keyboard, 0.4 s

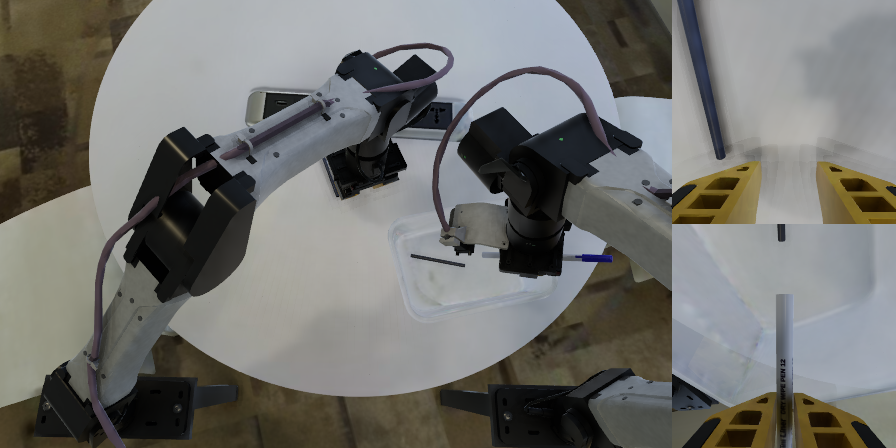R 251 601 157, 29 95 -7, 22 0 98, 8. L 42 689 292, 0 100 -4, 94 1 35, 31. Camera 710, 0 95 31, 100 0 0

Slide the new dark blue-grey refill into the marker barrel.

R> a2 r4 s4 j2 x8 L> a30 f6 w2 k1 j2
